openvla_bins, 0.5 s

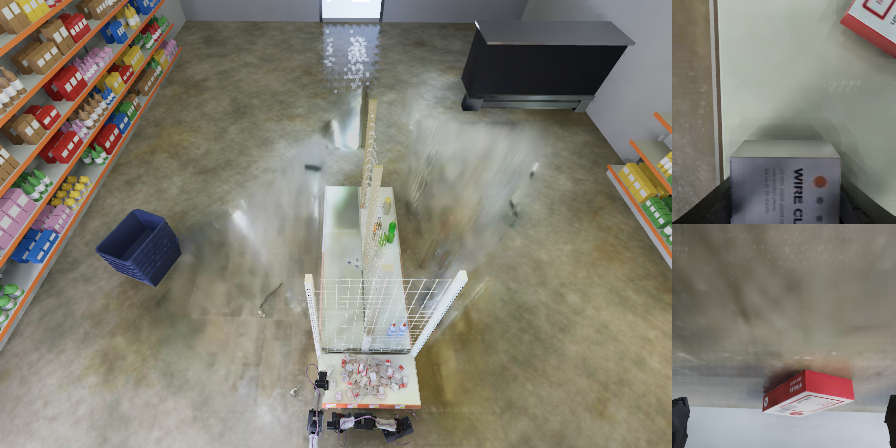R 43 1425 2432, 4 7 100, -100 1 4, 89. L -107 1214 2452, -3 36 93, 100 2 3, 38. Camera 2831, 0 -61 -79

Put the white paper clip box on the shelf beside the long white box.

128 128 128 128 128 128 255 128 132 132 128 129 127 90
